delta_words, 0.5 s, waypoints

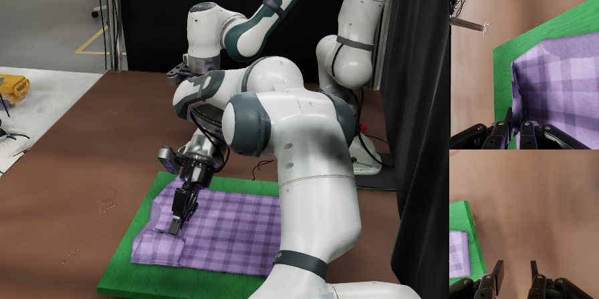R -57 740 1498, 0 100 0, 38 0 93, 36. L -114 798 1079, -35 66 -67, 16 74 65, 12. Camera 923, 0 48 88, 100 0 0

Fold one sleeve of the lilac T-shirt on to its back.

R right 0 open 1 L left 1 up 2 near 1 tipaway 0 close 8
